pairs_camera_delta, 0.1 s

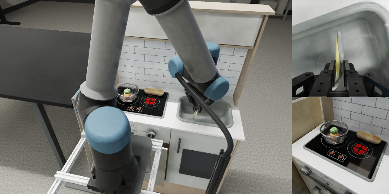R 233 51 918, 1 79 61, -84 -33 43, 11. Camera 632, 0 -79 -62

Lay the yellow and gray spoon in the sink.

position x=+9 y=+43 z=+33 rotation rx=+0.0 ry=-0.3 rz=-0.2 grip=-11
